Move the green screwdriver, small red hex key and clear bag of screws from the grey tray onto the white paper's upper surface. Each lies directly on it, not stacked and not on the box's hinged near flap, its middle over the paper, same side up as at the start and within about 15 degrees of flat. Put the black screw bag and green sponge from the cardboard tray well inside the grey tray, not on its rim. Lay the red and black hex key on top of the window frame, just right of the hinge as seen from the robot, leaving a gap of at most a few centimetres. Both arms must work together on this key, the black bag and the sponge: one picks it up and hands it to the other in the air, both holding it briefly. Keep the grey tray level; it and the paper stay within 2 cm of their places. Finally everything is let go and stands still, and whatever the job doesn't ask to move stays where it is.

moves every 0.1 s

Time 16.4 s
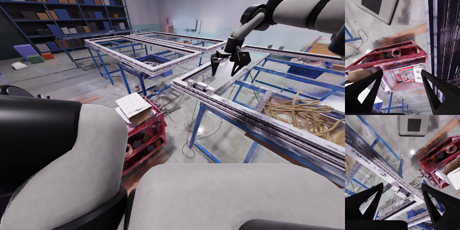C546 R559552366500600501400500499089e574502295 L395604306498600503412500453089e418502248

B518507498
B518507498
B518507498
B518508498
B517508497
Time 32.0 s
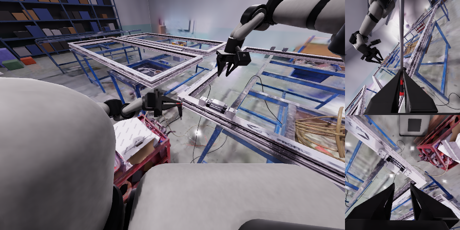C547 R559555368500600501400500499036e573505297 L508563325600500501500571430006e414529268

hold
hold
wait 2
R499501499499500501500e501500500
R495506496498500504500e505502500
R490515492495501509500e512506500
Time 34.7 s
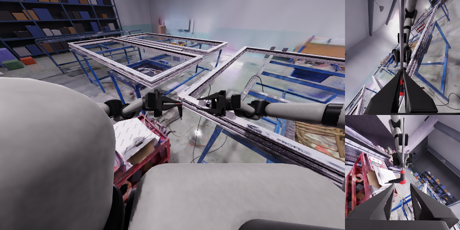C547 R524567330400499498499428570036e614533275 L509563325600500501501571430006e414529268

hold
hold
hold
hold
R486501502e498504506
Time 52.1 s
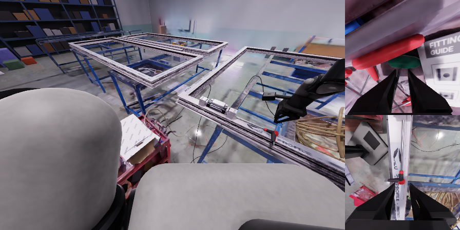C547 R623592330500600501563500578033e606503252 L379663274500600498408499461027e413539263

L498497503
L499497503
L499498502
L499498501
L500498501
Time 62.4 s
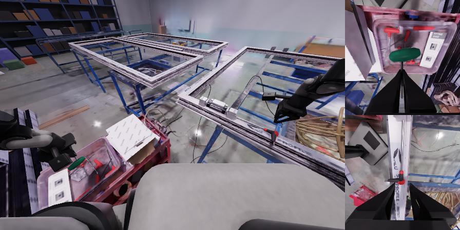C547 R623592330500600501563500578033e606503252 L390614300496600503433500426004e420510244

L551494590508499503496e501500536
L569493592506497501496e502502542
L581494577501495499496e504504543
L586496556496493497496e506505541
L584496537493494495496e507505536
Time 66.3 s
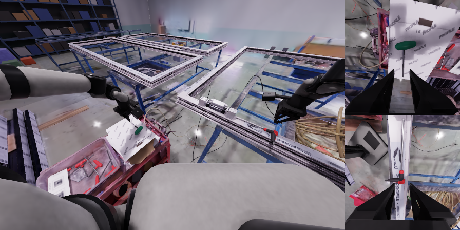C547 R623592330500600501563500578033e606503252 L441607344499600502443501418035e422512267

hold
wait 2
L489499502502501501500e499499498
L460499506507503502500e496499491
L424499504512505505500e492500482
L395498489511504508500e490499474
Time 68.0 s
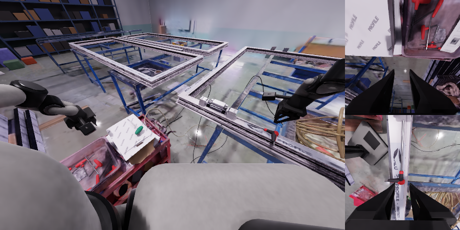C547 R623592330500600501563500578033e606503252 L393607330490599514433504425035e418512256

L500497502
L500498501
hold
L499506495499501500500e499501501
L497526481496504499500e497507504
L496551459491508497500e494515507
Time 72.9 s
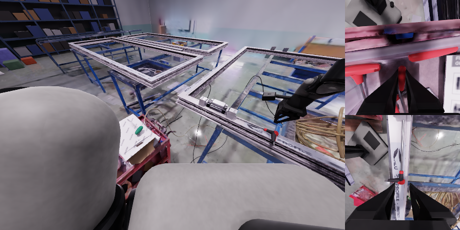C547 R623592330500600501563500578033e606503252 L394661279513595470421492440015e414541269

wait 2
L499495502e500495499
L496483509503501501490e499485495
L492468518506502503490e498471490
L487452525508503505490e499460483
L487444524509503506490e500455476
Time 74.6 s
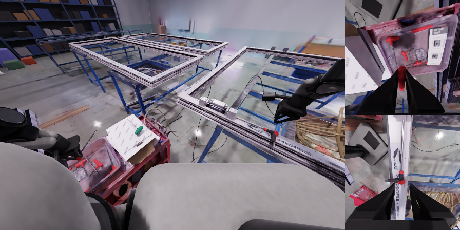C547 R623592330500600501563500578033e606503252 L395615294500600501416500446015e418510240

hold
hold
L500499504499501500490e499500505
L496498514498505501490e498501517
L493497529497510502490e497504532
L495496547498513502490e498508546
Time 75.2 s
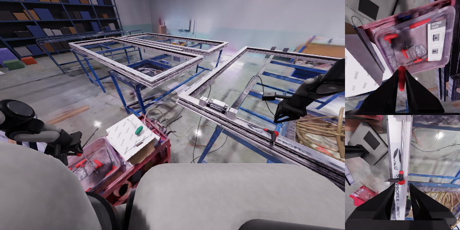C547 R623592330500600501563500578033e606503252 L393614301497600497412496454015e418512248

L504499558497515500490e501512556
L514503560495516499490e505517562
L524506562495515498490e511520562
L533509557494514496490e516523559
L537511549494511495490e519523552
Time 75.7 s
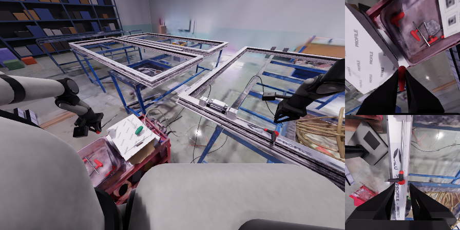C547 R623592330500600501563500578033e606503252 L401615330498599490403496477015e422520275

L538512538495508495490e519521542
L533511526496506496490e516516531
L521507515498503497490e511510518
L508502506e504504507
hold
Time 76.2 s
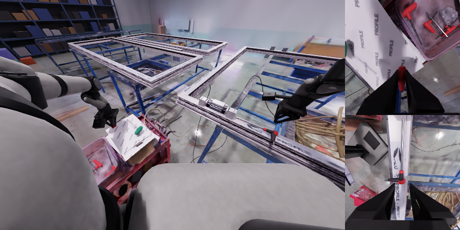C547 R623592330500600501563500578033e606503252 L412618340502599485401500485015e428526288

L498499500
L498499500
L498499500
L498499499
hold
hold
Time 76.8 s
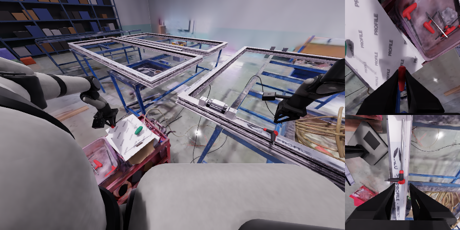C547 R623592330500600501563500578033e606503252 L412618340502599485401500484015e428526288

hold
hold
L500506501e501504503
L500518501e502510506
L500522500e502512507
L504514500e502508505
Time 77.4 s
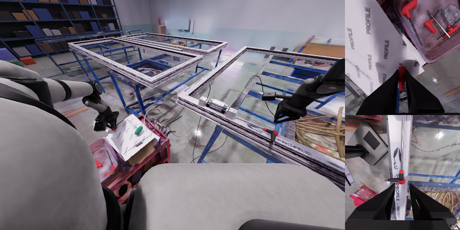C547 R623592330500600501563500578033e606503252 L411624339502599484401499483015e428529289

L503503501
hold
L500498501
L500498501
L500498502
L500498502
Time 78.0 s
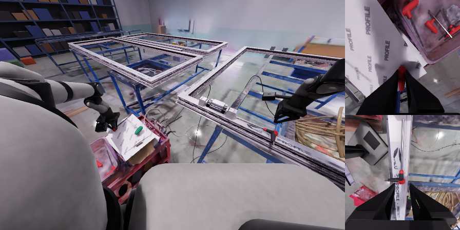C547 R623592330500600501563500578033e606503252 L412625339502599484401500484015e428530289

hold
L500499500500500500540
L500499500500500500540
L500474500500500500537
L501450500500500500516
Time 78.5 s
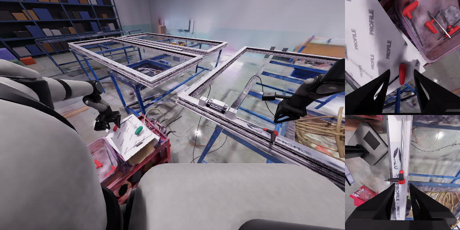C547 R623592330500600501563500578033e606503252 L412619340503599484401500484056e428528289

L499459502
L496485500
L499504494
L500504495
L500502496
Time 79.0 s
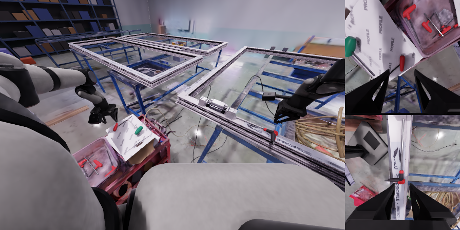C547 R623592330500600501563500578033e606503252 L411611342502599487401500483058e428523286

L499502496
L500502497
L500501498
hold
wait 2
L485501494501494498500e494502496
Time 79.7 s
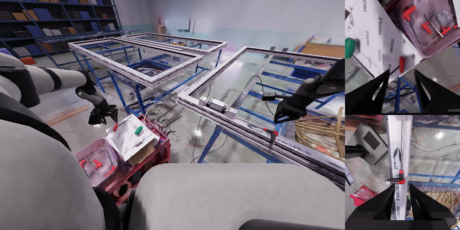C547 R623592330500600501563500578033e606503252 L411612340503599486401500483058e427523285

L449506479505479496500e483507485
L415507462508467497500e475509474
L416502458506470500500e478506475
L459499477503485500500e489502487
L497499501502498499500
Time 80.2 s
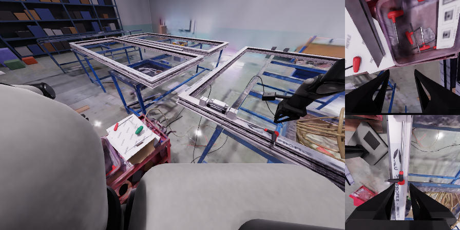C547 R623592330500600501563500578033e606503252 L382615324508599493414503448058e420526278

L510499512503502498500
L506498509
L501497506
L500497505
L501497504
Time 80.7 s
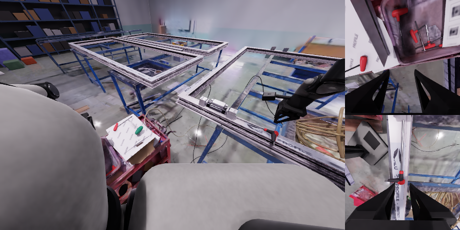C547 R623592330500600501563500578033e606503252 L385615327510599495414506450058e420527278

L500498502
L499498501
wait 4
L498505497500499500500e498501498
L493520486501495499500e493507493
L485540469501491499500e488514485
L477557447498487500500e483520479
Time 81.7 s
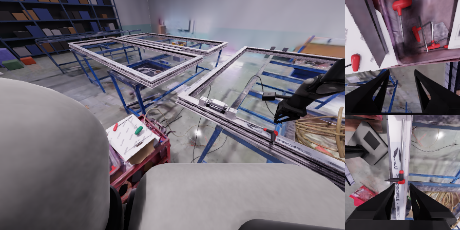C547 R623592330500600501563500578033e606503252 L382624323511599502418510444058e417530274

L471560434497484502500e482521474
L467554428497483504500e484517472
L466544426497483506500e487512473
L469533429496485507500e490506476
L475521441495488507500e494503482
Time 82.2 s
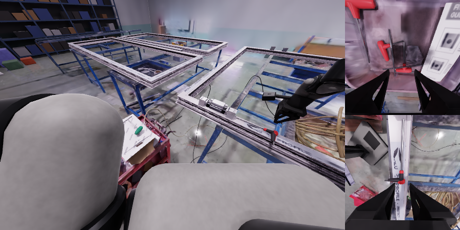C547 R623592330500600501563500578033e606503252 L367647292503600502436503424058e411537263

L484511462496493505500e497500490
L494504483498497502500e499500496
L499501495
L501500498
L501500498
L501500498
L501500498
L501500498
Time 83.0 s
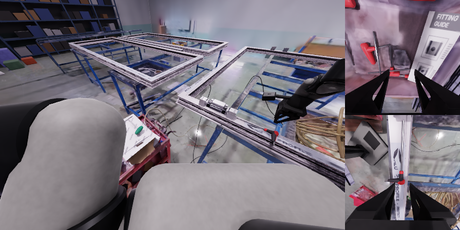C547 R623592330500600501563500578033e606503252 L365649286500600500439500421058e410538261

L500500498
L499499498
L499499498
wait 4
L500512500500501500500
L501523500500502500500
L504528501500503499500
L507519502500502498500
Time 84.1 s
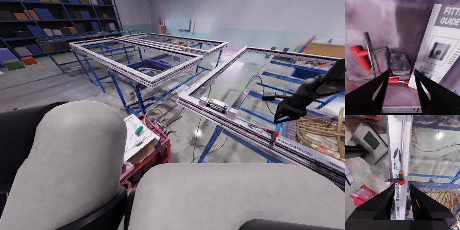C547 R623592330500600501563500578033e606503252 L365656285499600499437499422058e410543263

L504513502
L501511502501502500500
L500512501
L504512502
L504510502
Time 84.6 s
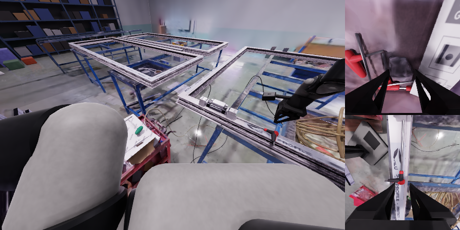C547 R623592330500600501563500578033e606503252 L365662285499600499436499423058e411548264

L502507502
L502505502
L502506501501501499500
L502506501
L502506501e498506496
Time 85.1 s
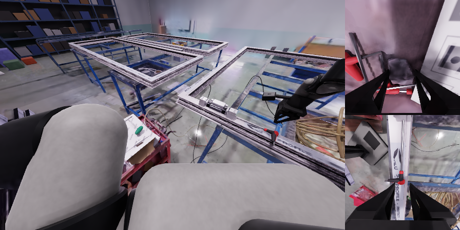C547 R623592330500600501563500578033e606503252 L364664286499600501436500423058e411551265

L503504501e497504495
L503503496
L501501494
L501500496
L500499497
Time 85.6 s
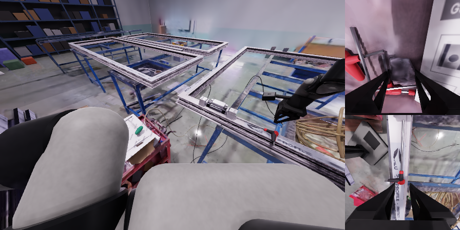C547 R623592330500600501563500578033e606503252 L365665287499600502436501423058e411552264

L500500498
L501500498
L502500498
hold
hold
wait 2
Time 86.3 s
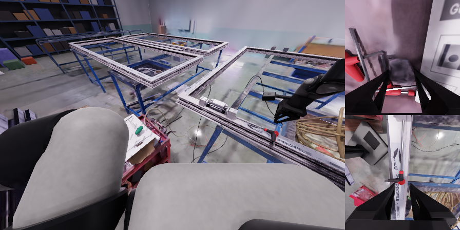C547 R623592330500600501563500578033e606503252 L365665286499600501436500424058e411552264

L500499500500501500463
L500500500500501500463
L500500500500500500478
L500499501500500500478
L500499501500500500478
hold
L504489497
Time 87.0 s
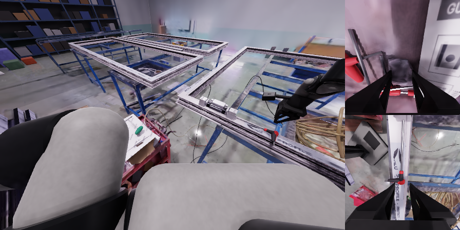C547 R623592330500600501563500578033e606503252 L365665286500600500435500424044e411551264

L509480493
L503483494
L492487503502499503490
L495495503
L497497504
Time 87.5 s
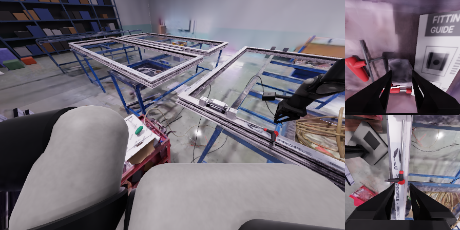C547 R623592330500600501563500578033e606503252 L367661283499600500435499424044e410545261

L498498503
L499498503
L500498502
L499498502
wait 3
L500495502e500497500
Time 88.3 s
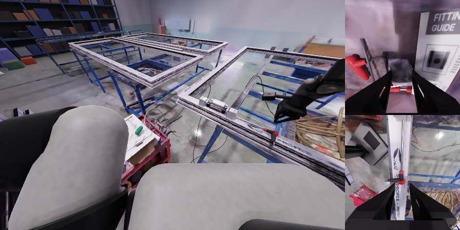C547 R623592330500600501563500578033e606503252 L367661284499600500435499424044e410544261

L500485508e500488500
L501472515e501477498
L502458519500500502490e502466495
L504448519e503458490
L508442518501499502490e505455484
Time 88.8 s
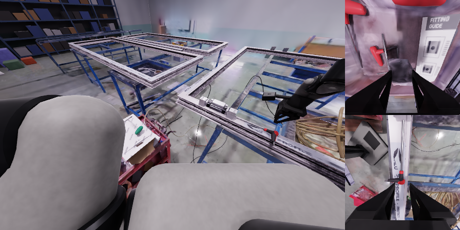C547 R623592330500600501563500578033e606503252 L370644291497600499436498424044e411531258

L511441512e507456478
L515443504500499500490e509459473
L518449499500498499490e510465471
L520456495e511472470
L520466491500499498490e511479472
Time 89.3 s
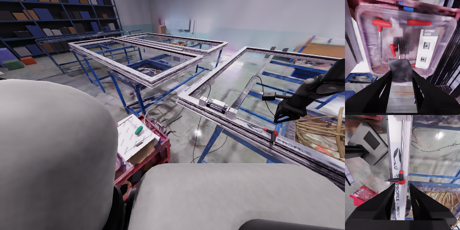C547 R623592330500600501563500578033e606503252 L379621292498600499437498422043e415514245

L515474494e509486478
L509482501e505492486
L506492501e502497494
L502498499
hold
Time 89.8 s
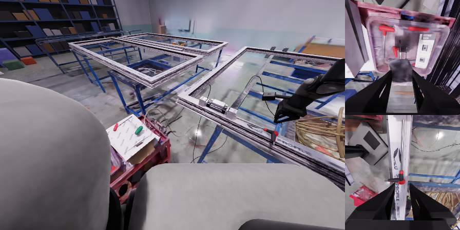C547 R623592330500600501563500578033e606503252 L383615291499600500438499422043e417511240

hold
L502500499
L502500499
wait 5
L505501507501501500490e499500502
L520505526502502500490e498502507
L541508549504502501490e497504512
L566510563505503500490e497506517
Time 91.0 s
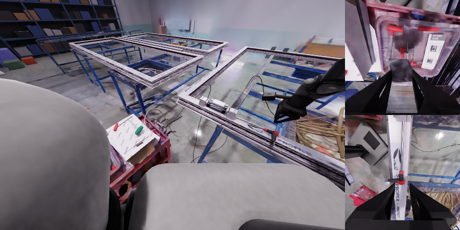C547 R623592330500600501563500578033e606503252 L393618303498600503437501423043e416512243

L580505562503503500490e498506520
L584501548500501499490e498505520
L580498531497500498490e499505519
L564496516496500499490e500503515
L539494508497500500490e500501509
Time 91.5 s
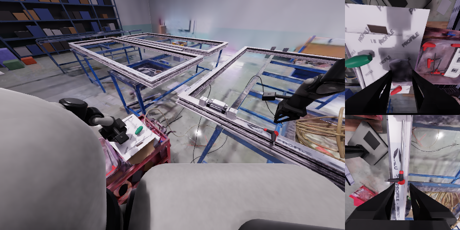C547 R623592330500600501563500578033e606503252 L432619321500600500435500424043e416515252

L514495504e500499503
hold
L496499502
L497498502
L497498501
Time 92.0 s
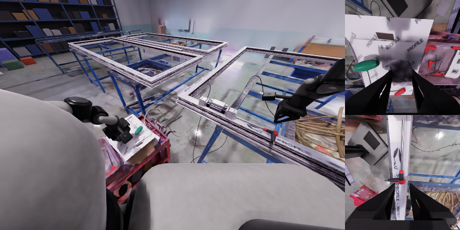C547 R623592330500600501563500578033e606503252 L434619321500600499435499424043e416515252

L498499501
hold
hold
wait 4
L500505500e499501502
L500517500e498506508
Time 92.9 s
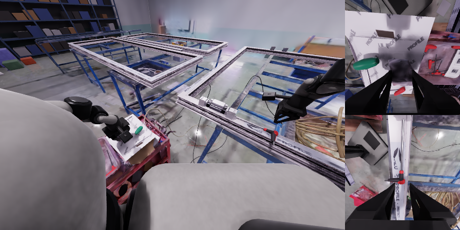C547 R623592330500600501563500578033e606503252 L433619321500600500436500423043e416515253

L500522499e498508510
L503515498e499505507
L503504499
hold
hold
hold
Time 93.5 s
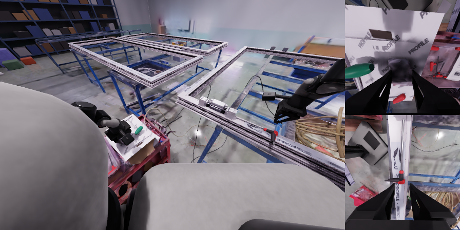C547 R623592330500600501563500578033e606503252 L433624321500600499436499423043e415517255

L501500500501500500516
L501499500501500500516
L501475499500500500513
L500451498
L499461500
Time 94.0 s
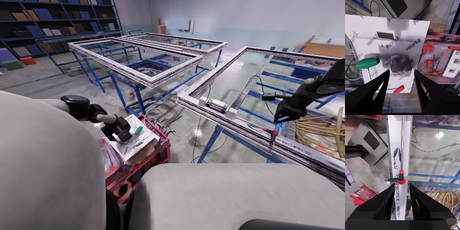C547 R623592330500600501563500578033e606503252 L433614321500600500436499423057e416514251

L497484503
L501501497
L501502496
L501502496
L501501497
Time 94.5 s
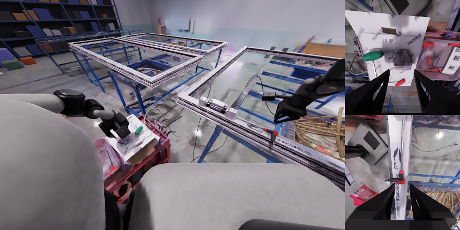C547 R623592330500600501563500578033e606503252 L432611322499600501436500423057e416513249

L501500498
hold
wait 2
L512497503501501494500e499500501
L540490511504503479500e498502505
L571475521509505464500e497504509
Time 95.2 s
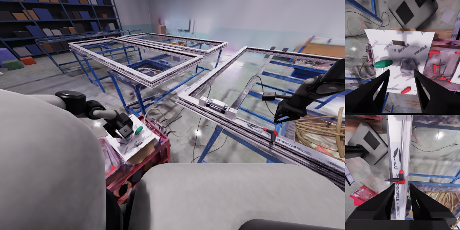C547 R623592330500600501563500578033e606503252 L444609324520598503436515425057e416514250

L580457527512504457500e497506510
L570450524511502458500e496506510
L543461516507500471500e498505507
L516483507503500489500e499502503
L502495504
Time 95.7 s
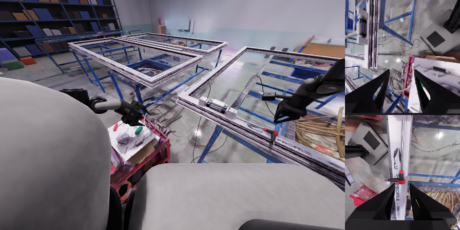C547 R623592330500600501563500578033e606503252 L469594331563576513451552431057e415516254

L499497503
L499496504
L500496504
L500497502
L500498501
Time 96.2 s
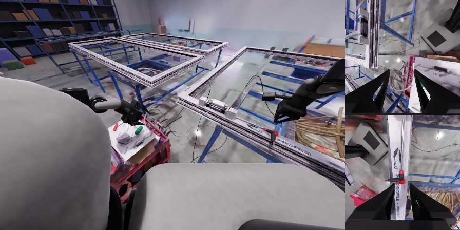C547 R623592330500600501563500578033e606503252 L469593332564576513451553431057e414517254

L500498501
hold
L517493498500502493500e499503504
L556478493499506475500e497513515
L593454485496509455500e496526528
L601434479494510444500e497536533
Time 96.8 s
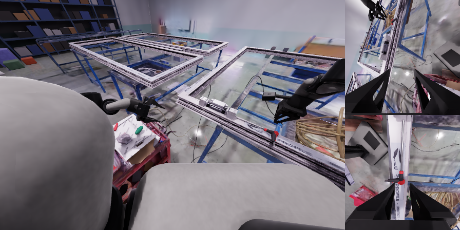C547 R623592330500600501563500578033e606503252 L493579329591542507473570433057e413522260

L575429482492507447500e498536529
L539451490493503464500e500526518
L513480497496501485500e500512508
L502496500499500497500
hold
